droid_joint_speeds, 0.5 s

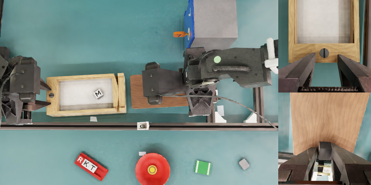R joints 3 9 24 0 56 -2, -17 -107 66, 0 1 -100, 100 8 0, 15. L joints -24 -32 74 37 22 -57, -41 250 75, 3 -53 -85, -100 -5 -1, 29. Camera -162 14 804, 18 1 -98, 1 -100 -1

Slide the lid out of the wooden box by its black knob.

[0.05, 0.20, 0.01, 0.00, -0.21, 0.05, 1.00, 0.16, 0.59, -0.66, -0.53, 0.19, 0.62, 0.58]
